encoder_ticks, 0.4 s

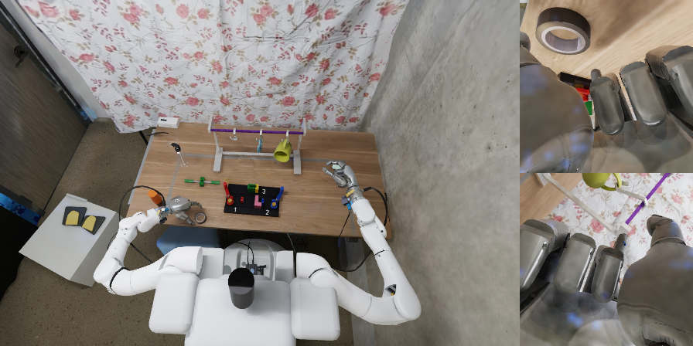R joints -116 -60 45 -126 50 -2 -1, 487 -316 348, 42 86 -29, -82 49 30, 29, tips -62 -142 236, -58 -179 236, -29 -143 139, -8 -144 135, 11 -149 126. L joints 90 65 -10 -86 29 -47 1, 342 324 45, -7 -33 -94, 97 -23 0, 77, tips -76 124 221, -76 216 222, -33 154 124, -12 156 120, 8 162 113. Camera -193 -43 1420, 51 2 -86, 5 -100 0
734,1362,2561,616,2617,2020,2042,29,-62,-142,236,-58,-179,236,-29,-143,139,-8,-144,135,11,-149,126,3075,2792,1936,1069,2380,1513,2061,77,-76,124,221,-76,216,222,-33,154,124,-12,156,120,8,162,113

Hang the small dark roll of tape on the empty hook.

734,1362,2561,616,2617,2020,2042,30,-62,-142,236,-58,-178,236,-29,-143,139,-8,-144,134,11,-149,126,3031,2766,1987,1089,2421,1517,2082,80,-76,124,221,-76,216,222,-33,154,124,-12,156,120,8,162,113
